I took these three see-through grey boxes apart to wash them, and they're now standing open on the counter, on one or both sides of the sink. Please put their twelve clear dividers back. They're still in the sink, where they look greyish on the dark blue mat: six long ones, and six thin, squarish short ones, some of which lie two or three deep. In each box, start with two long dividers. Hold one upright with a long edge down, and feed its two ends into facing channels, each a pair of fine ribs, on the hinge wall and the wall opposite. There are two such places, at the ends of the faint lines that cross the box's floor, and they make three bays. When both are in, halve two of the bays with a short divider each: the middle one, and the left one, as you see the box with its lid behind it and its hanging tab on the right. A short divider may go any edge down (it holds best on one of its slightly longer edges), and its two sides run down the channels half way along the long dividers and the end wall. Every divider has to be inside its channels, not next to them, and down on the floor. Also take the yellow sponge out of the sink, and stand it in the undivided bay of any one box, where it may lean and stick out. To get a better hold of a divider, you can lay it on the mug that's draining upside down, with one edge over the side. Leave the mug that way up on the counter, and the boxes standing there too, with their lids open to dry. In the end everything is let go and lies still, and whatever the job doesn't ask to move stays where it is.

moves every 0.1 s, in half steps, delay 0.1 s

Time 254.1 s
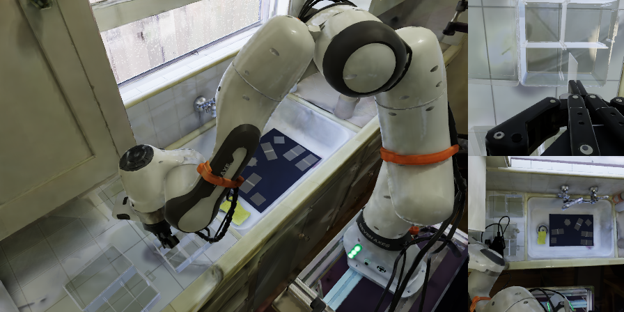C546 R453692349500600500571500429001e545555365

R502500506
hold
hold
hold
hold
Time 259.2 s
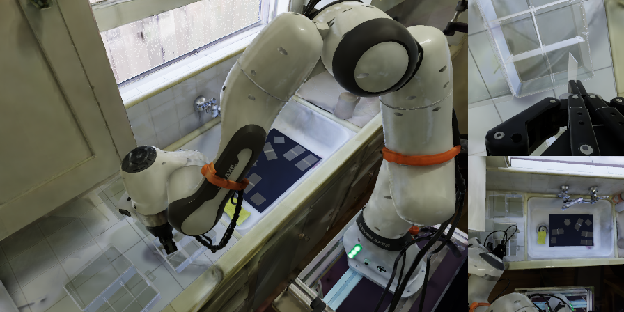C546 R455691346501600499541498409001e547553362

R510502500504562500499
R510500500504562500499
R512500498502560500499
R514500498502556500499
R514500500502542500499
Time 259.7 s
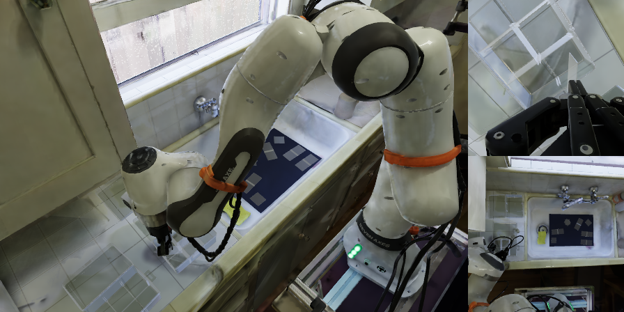C546 R455692346501600499510499401001e547553361

R516502500502528498499
R516502498502516498499
R516504498502510498499
R514508498502508500499
R514512498502508500499
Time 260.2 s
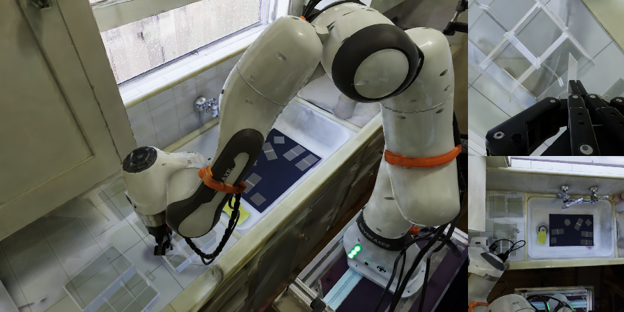C546 R455692346501600498498498400001e546553360

R514516496502506500499
R514518496504506498499
R514520496504506498499
R512522498504506500499
R510522498504506500499
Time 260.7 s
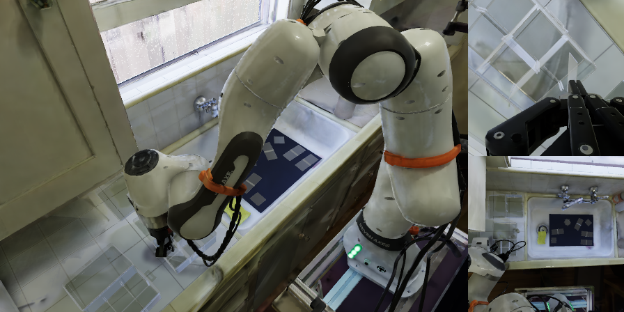C546 R456694346501600498498498400001e545554360

R510526500504506500499
R510526502
R510526502
R508526502
R508526502
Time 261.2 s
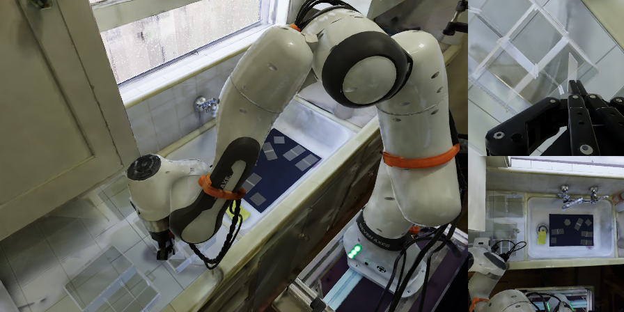C546 R456698346501600498497498400001e543556360

R510522504
R512516506
R514510508
R516506510
R520504512
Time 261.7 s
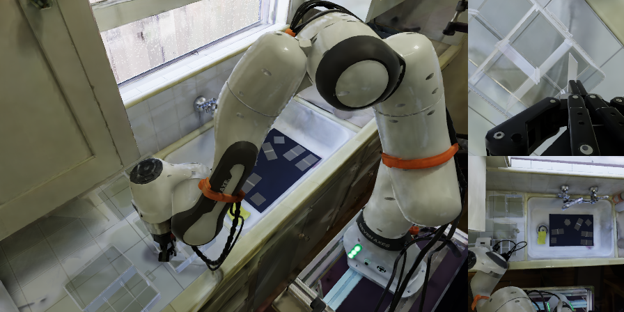C546 R457701347501600498496498400001e542557360

R522502512
R524502513
R524500513
R520498510
R518496508
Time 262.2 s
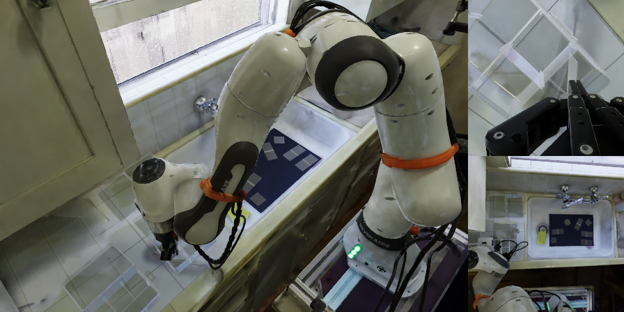C546 R458702348501600498496498400001e542557361

R516494506
R514492504
R508490498
R500486492
R498478488
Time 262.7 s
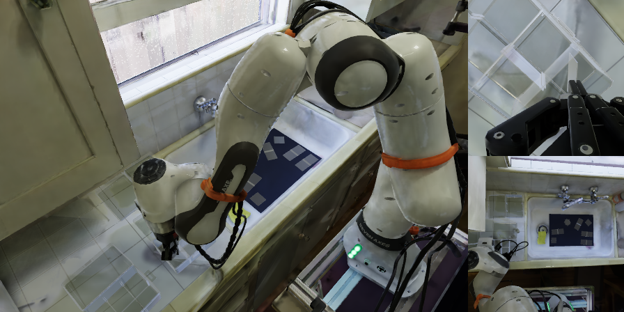C546 R458702348501600499496499400001e542557360

R494472486
R496460488
R500450492
R506444494
R510440496
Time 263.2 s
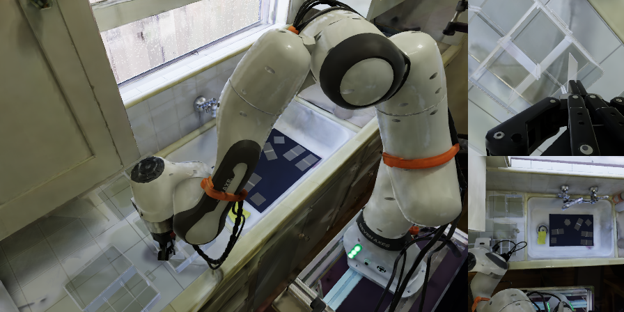C546 R456698347499600499497499400001e544555360

R510448498502494494499
R510458500500484494499
R508472502500468494499
R504482506500456494499
R502490508500448496499
